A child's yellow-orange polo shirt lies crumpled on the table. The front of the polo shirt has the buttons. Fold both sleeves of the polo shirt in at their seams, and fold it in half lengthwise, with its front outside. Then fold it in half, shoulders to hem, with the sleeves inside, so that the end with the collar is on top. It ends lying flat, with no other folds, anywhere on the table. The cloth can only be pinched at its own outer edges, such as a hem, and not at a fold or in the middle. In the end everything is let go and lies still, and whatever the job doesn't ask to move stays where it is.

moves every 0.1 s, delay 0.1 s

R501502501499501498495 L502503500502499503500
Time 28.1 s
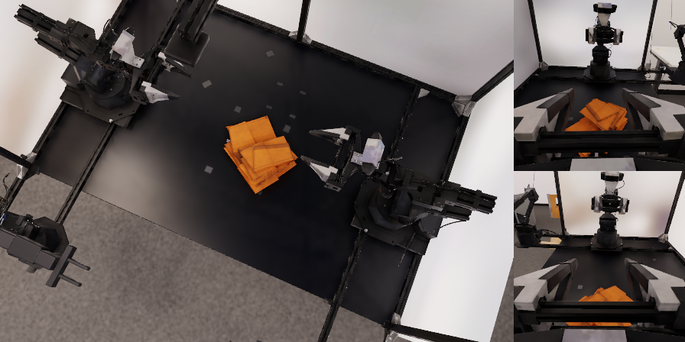C576 R528745326406501535535496594061 L456747368593499463463496407060

R502504503498502495495 L503506501503499507500
R505508504496503490500 L504511501506499514500
R507509505494504486500 L505510501509498518500
R512510504492505481500 L502514501513499525500
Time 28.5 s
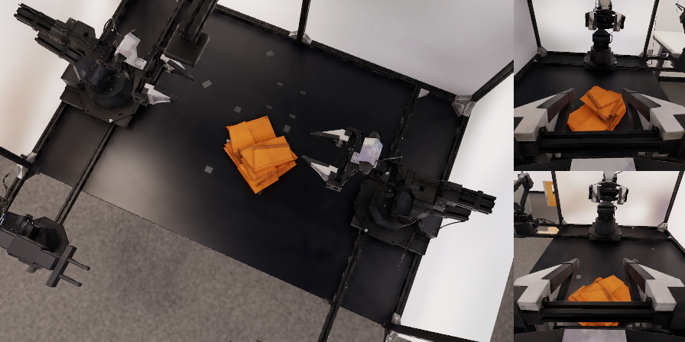C576 R529750327408514536536496593056 L456753367591517463463497407060

R517512503490505478500 L499518503515498529500
R523512499490505475500 L494514502516500527500
R527512494490503474500 L490511500514502524500
R525508490491501478500 L491505500509503518500
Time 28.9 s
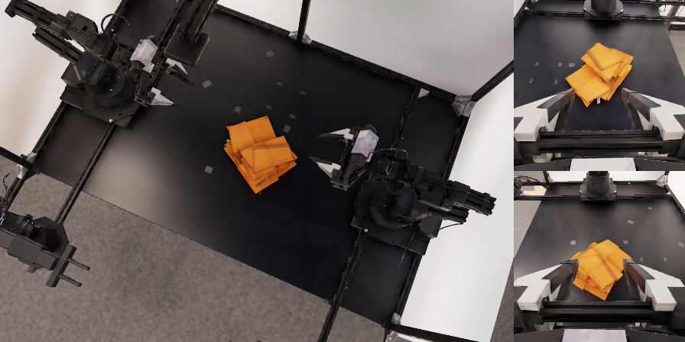C576 R536757327420546537541498591056 L454761368579554470464500407060

R523506488491500482500 L493500499506503512500
R516501489493499487500 L497496499502501506500
R512498491496498491500 L500493500
R505496495498498496500 L502492500
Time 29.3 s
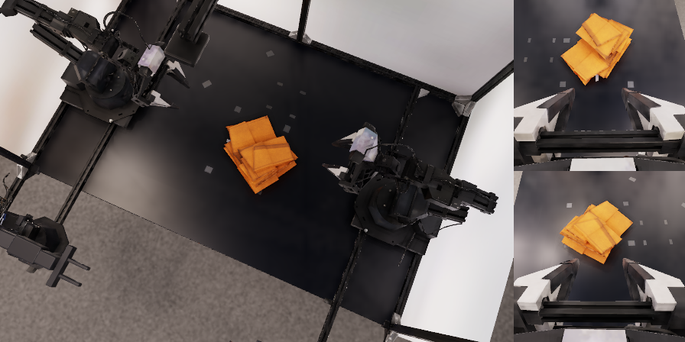C576 R543760324431565532541498591056 L452763368571565471462500408060

R501495498 L502491500
R499493500 L503491500
R498493501 L503492500
R498494501 L502493500
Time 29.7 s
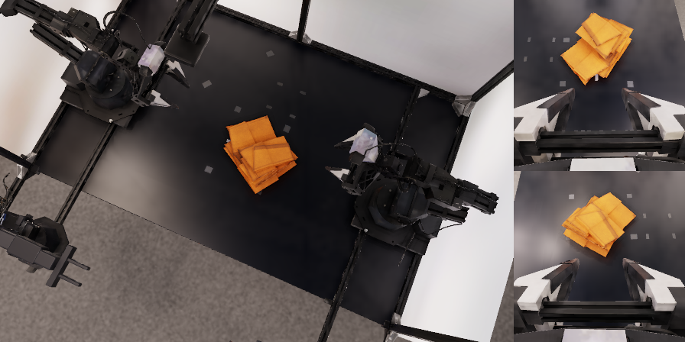C576 R544761323431566530539499592056 L452762367571564471462500408060

R498493501 L501496500
R499495501 L501497501
R499497500
hold
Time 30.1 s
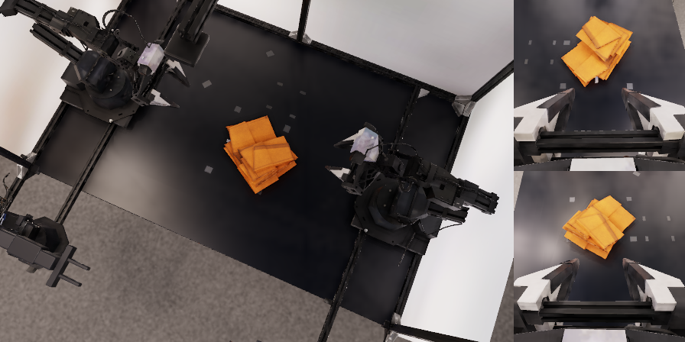C576 R543759323430565530539499592056 L452761367571564470462500408060

hold
hold
hold
hold
hold
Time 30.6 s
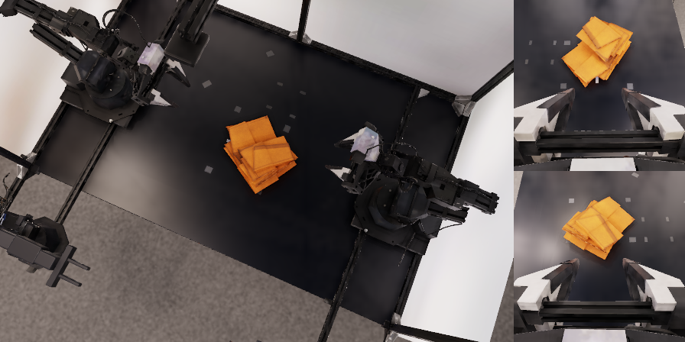C576 R543759323431565531539499592056 L452761367571564471462500408060

hold
hold
hold
R499507501501500496490
R499515502501499492490
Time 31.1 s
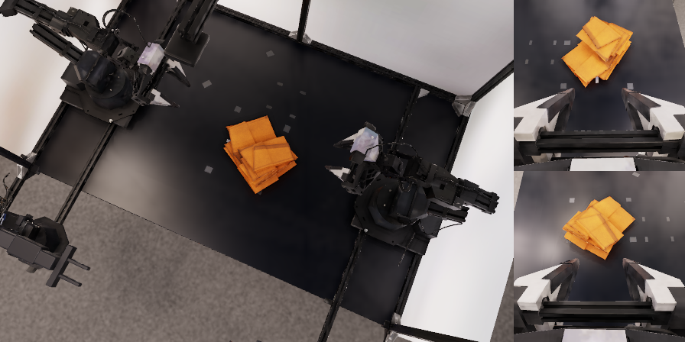C576 R543759324431566531540498592052 L452761367571564471462500408060

R497527503504498482495
R497537505506498475500
R493546505513495467500
R491548508519494464500
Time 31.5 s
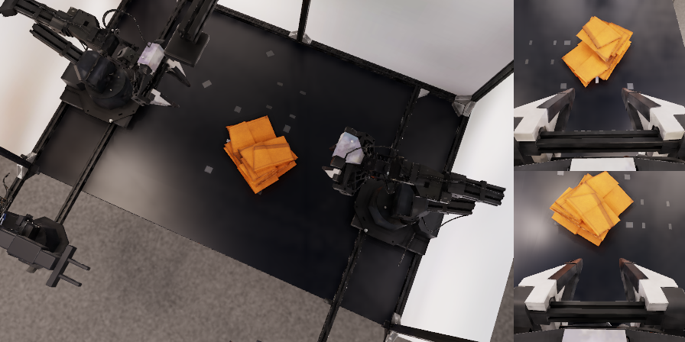C576 R541772325451581534535482592047 L452761367571564471462500408060

R485544506527491465500
R481537506532489469500
R472527499537484476500
R466519495539481482500
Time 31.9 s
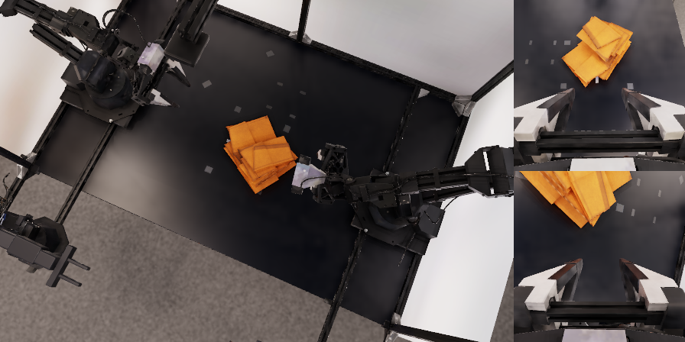C576 R535790325479579558509442581047 L452761367571564471462500408060

R460513484538476490500
R457511477537474495500
R461511474530476499500
R467511475525478501500
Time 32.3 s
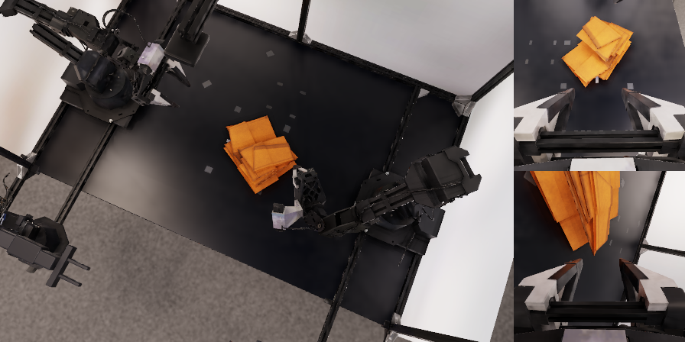C576 R522799318465552578482414548047 L452761367571564471462500408060

R478510483516485502500
R486509489510490502500
R494505496505495503500
R498501500503499503500
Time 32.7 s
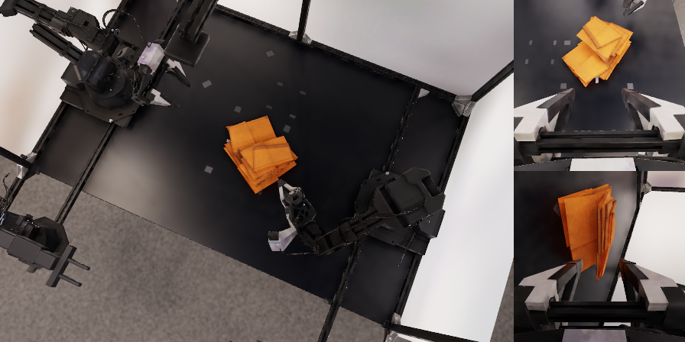C576 R515805313454540579476409533047 L452761367571564471462500408060

R501497502
R502494503
R502492503
R502492503
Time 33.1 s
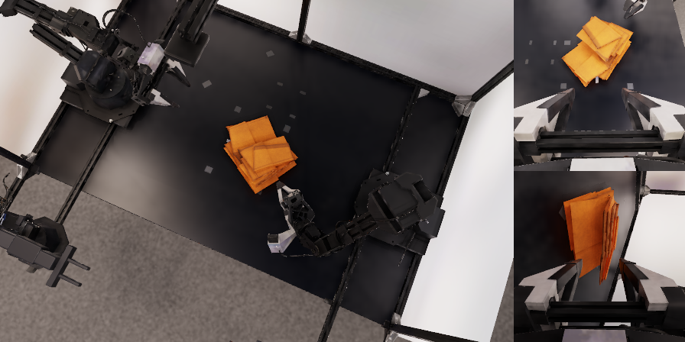C576 R515806312454540579476408532047 L452761367571564471462500408060

R502492503
R502492503
R502493503
R502494502
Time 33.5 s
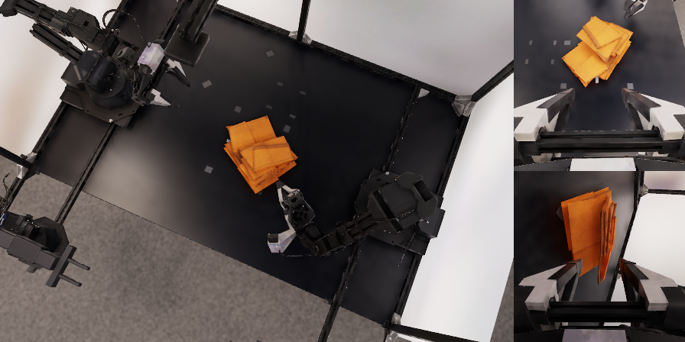C576 R515805313453538580477408531047 L452761367571564471462500408060

R502497502
R502499501
hold
hold
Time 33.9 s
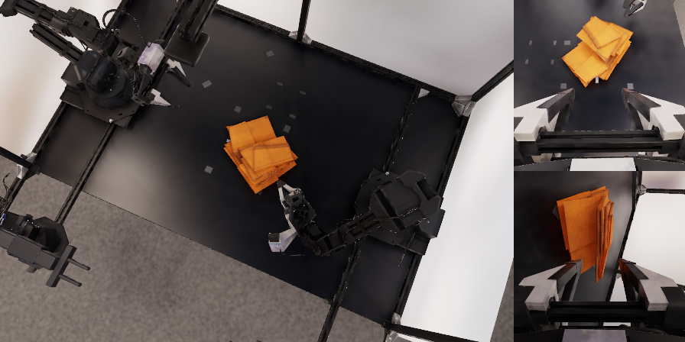C576 R516804313453538580478408531047 L452761367571564471462500408060

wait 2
R497502505500500500493
R494504510500500500493
R490508519
R487512526
R487513526
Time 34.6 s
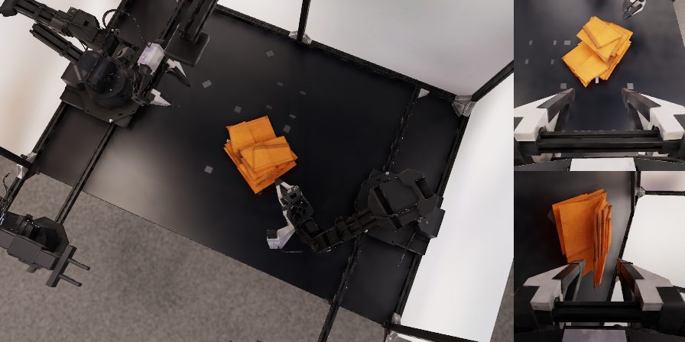C576 R512805318452538579479407531041 L452761367571564471462500408060

R487512522
R487510518
R487509517
R489508514
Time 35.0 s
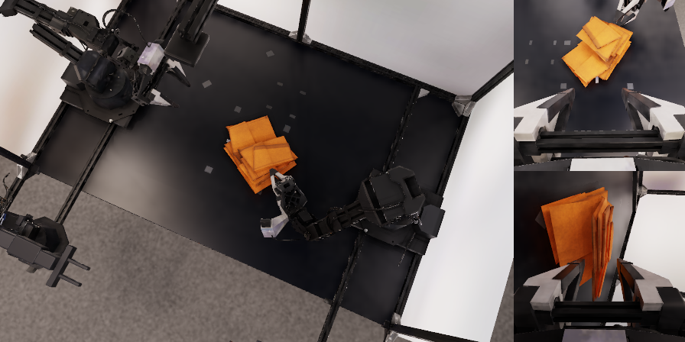C576 R509809324452538579478407531041 L452761368571564471462500408060

R492507511
R494505506
R496503504
R497502503
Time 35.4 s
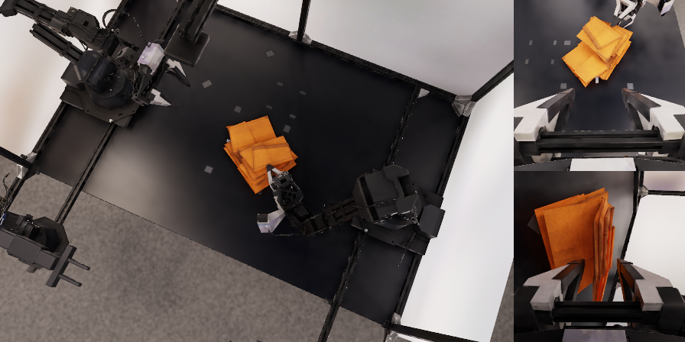C576 R508810327452538579478407530041 L452761368571564471462500408060

R497502502
R497502502
R498502502
R498502502
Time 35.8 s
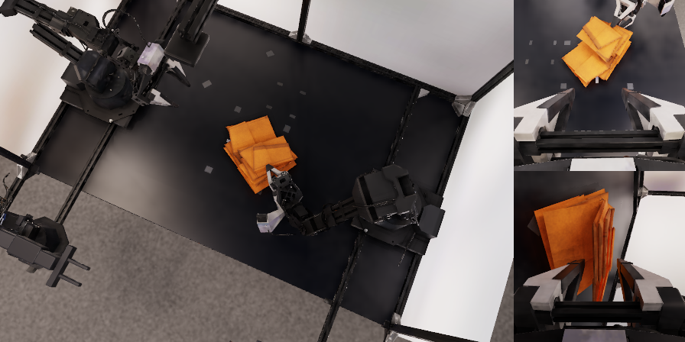C576 R507810327452538579478407531041 L452761368571564471462500408060

R499501501
hold
hold
hold
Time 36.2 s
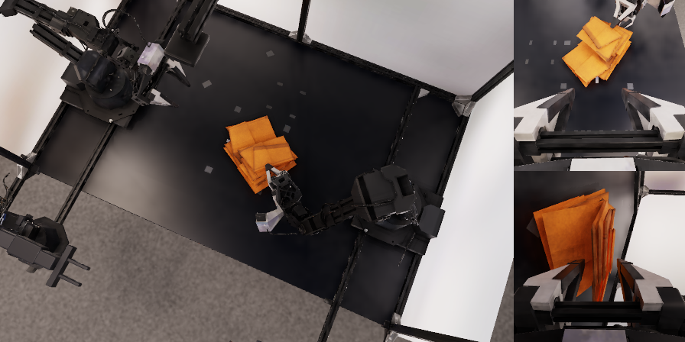C576 R507810327453538580478408531041 L452761368571564471462500408060

R500501500500500499494
R500500500500500500494
R500500500500500500488
R500500500500499499488
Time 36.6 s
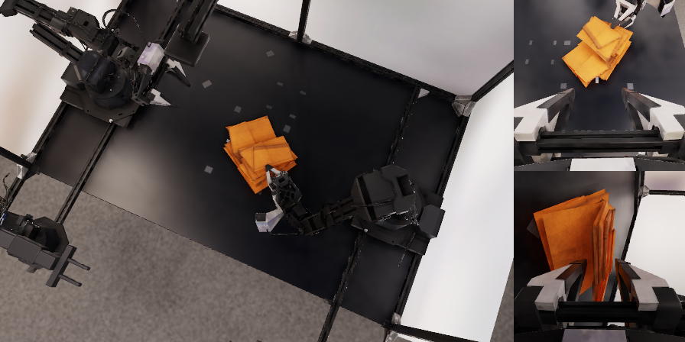C576 R507810327453538579478408531031 L452761368571564471462500408060

R500500500500500499488
R500500501500500500488
R500500500500500500488
R500500500500500500490
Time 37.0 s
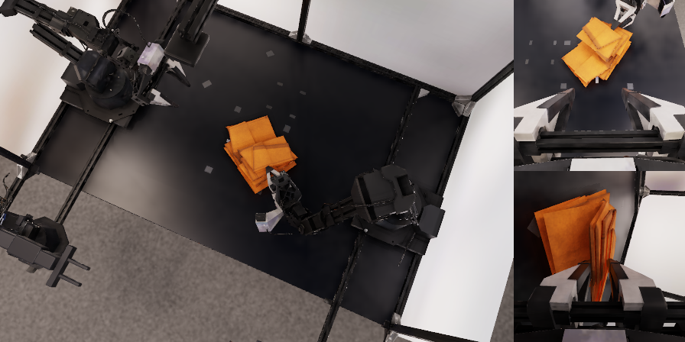C576 R507810327453538579477408531013 L452761368571564471462500408060

R500500500500500500493
R500500500500500500493
R501500500500500500495
R501500500500500500495
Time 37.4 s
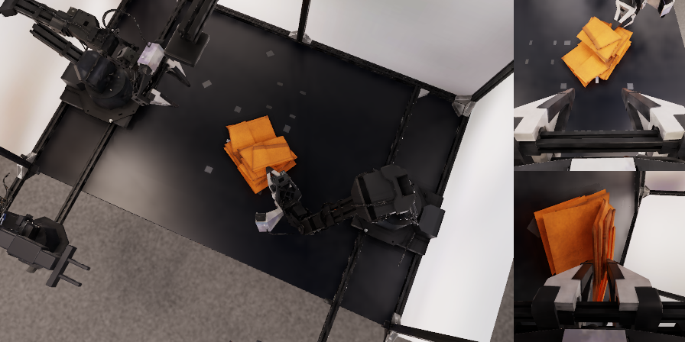C576 R507810327453538579477408531012 L452761368571564471462500408060

R501500500500500500504
hold
hold
hold
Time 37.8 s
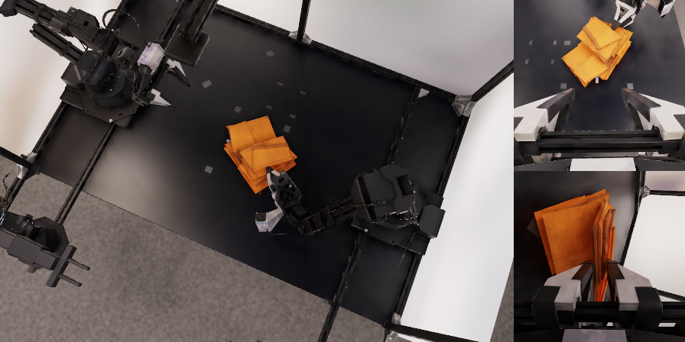C576 R507810327453538579477408531012 L452761368571564471462500408060

R502494498499500500500
R503488496497500499500
R507476488494499496500
R510467482491499495500
R515464472489499495500
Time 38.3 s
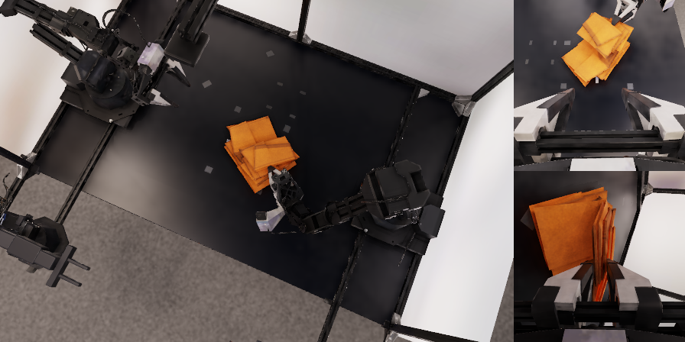C576 R509803325455545577473411536012 L452761368571564471462500408060

R519466465489499495500
R523475458491499497500
R525482454493500498500
R525496453496500499500
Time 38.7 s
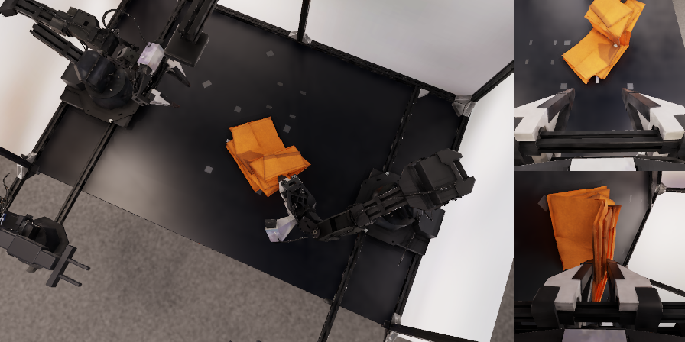C576 R518794312458555572469417546012 L452761368571564471462500408060

R524507453
R521519459
R519528464502498500500
R515534473503498500500
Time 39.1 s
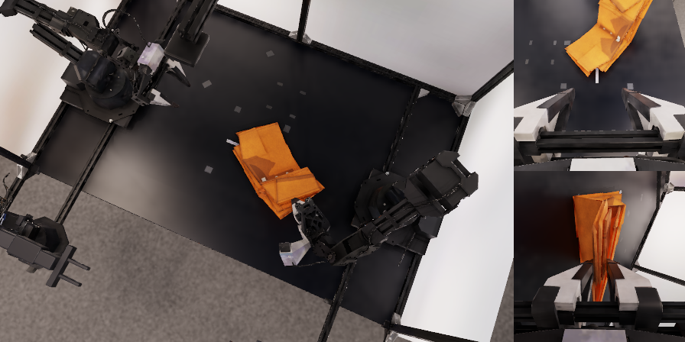C576 R526799298458556571470417548012 L452761368571564471462500408060

R513535479503499500500
R509533486503499499500
R506531491503499499500
R503524495503499500500
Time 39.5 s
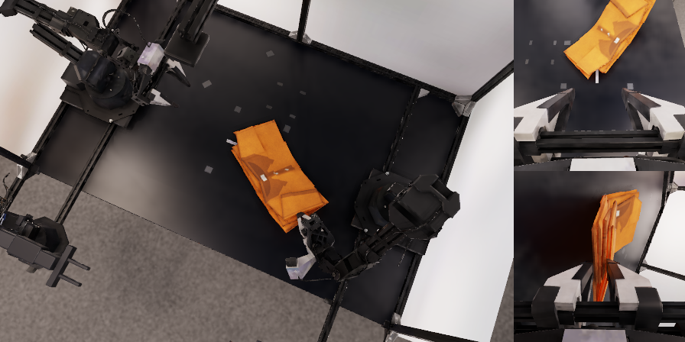C576 R529810293458554573471416545012 L452761368571564471462500408060

R501517496502498500500
R500509497
R500504497
R500502497
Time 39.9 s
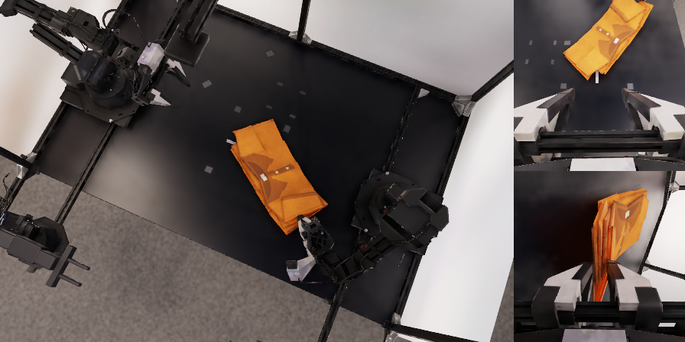C576 R529814292457553574471415544012 L452761368571564471462500408060

R500502497
R500502498
R500502498
R500501498
hold
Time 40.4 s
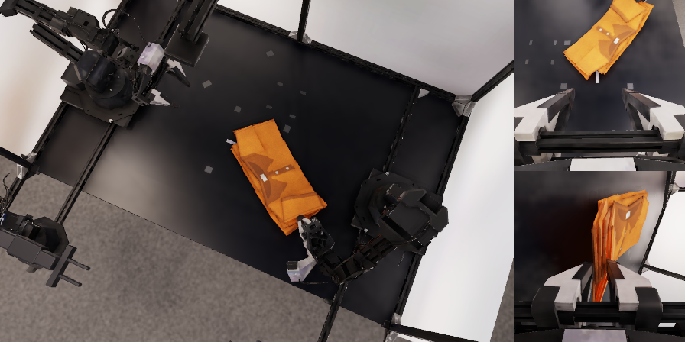C576 R530814292457552573471415544012 L452761368571564471462500408060

hold
hold
hold
R501500498500500500540
R503499495500500500540
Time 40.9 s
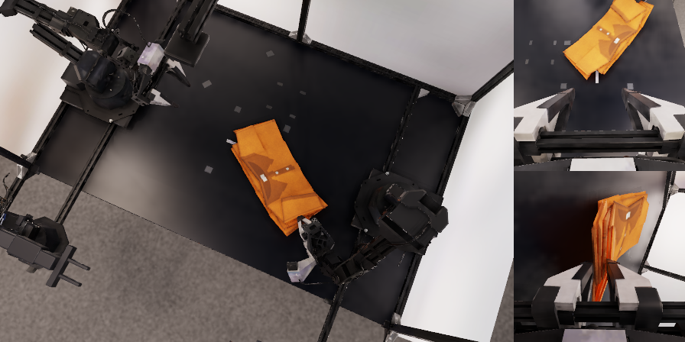C576 R530814292456552573470415543023 L452761368571564471462500408060

R507497489500500500532
R510495484500500500512
R511489480498501499500
R511483479495501497500
